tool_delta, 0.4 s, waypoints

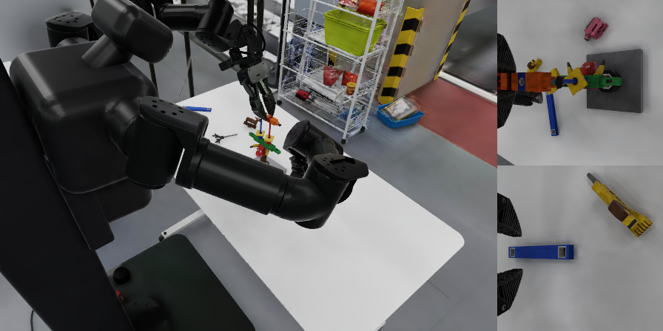R 233 863 846, 28 87 41, -82 0 57, 36. L 70 671 938, 35 86 -37, 72 1 70, 18. Camera 924, 1 69 73, 100 -1 0

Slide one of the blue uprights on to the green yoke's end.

R501500555500500500499 L500500500500500500482
